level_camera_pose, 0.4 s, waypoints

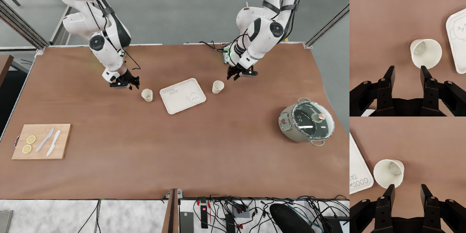R -269 769 468, 16 99 -1, -99 16 -2, 45. L 370 773 538, -18 98 -1, -98 -18 1, 45. Camera 937, -1 94 33, 100 1 0
R433692367516599499401516498045 L592693385482598499402482501045

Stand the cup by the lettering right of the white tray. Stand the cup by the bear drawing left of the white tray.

R432691366515599500401515499045 L593692384485599499401485498044
